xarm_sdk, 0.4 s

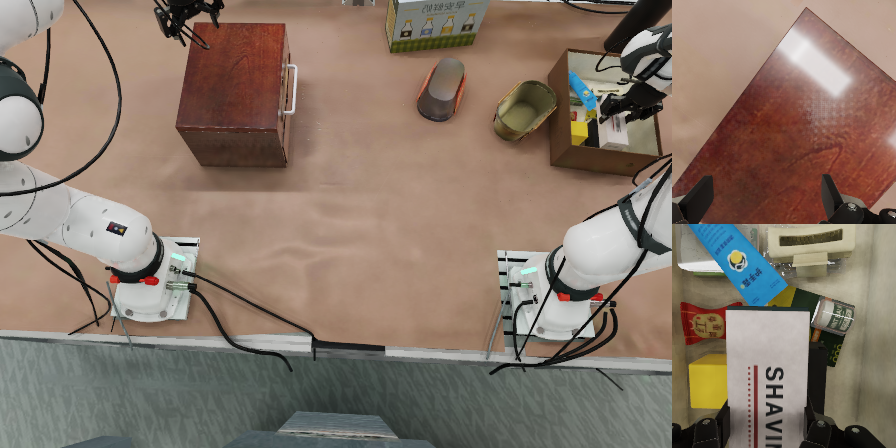R 441 -726 104, 0 4 -100, -11 -99 -4, 56. L 488 382 331, 0 0 -100, 63 -77 0, 88. Camera -248 27 1080, 34 2 -94, 4 -100 0
right.set_servo_cartesian([441.2, -726.3, 104.4, -177.6, 0.1, -6.4])
right.set_gripper_position(542)
left.set_servo_cartesian([487.8, 382.4, 330.7, -180.0, 0.1, 39.3])
left.set_gripper_position(846)

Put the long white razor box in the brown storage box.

right.set_servo_cartesian([448.2, -744.8, 81.1, -179.9, 0.0, -6.7])
right.set_gripper_position(162)
left.set_servo_cartesian([487.7, 382.4, 330.8, -180.0, 0.1, 39.3])
left.set_gripper_position(849)
